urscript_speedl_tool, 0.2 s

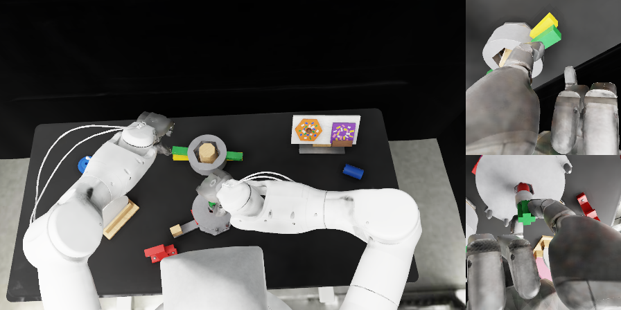R -75 1109 350, 0 100 1, 43 1 -90, 14, tips -51 -81 195, -48 -103 194, -30 -76 98, -10 -80 91, 9 -86 81. L -217 1108 544, 1 100 4, -4 -4 100, 40, tips -49 71 195, -47 121 195, -25 80 97, -5 82 92, 13 87 82. Camera 1240, -1 91 41, 100 2 0

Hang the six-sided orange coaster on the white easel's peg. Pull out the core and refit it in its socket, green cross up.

speedl(in_tool([-0.002, 0.002, 0.031, 0.00, 0.00, 0.00]), a=5) # right
rq_move(255) # right
set_thumb([0.000, 0.000, 0.000]) # right
set_index([0.000, 0.000, 0.000]) # right
set_middle([0.000, 0.000, 0.000]) # right
set_ring([0.000, 0.000, 0.000]) # right
set_little([0.000, 0.000, 0.000]) # right
speedl(in_tool([0.000, 0.000, 0.000, 0.00, 0.00, 0.00]), a=5) # left
rq_move(146) # left
set_thumb([0.000, 0.000, 0.000]) # left
set_index([0.000, 0.000, 0.000]) # left
set_middle([0.000, 0.000, 0.000]) # left
set_ring([0.000, 0.000, 0.000]) # left
set_little([0.000, 0.000, 0.000]) # left
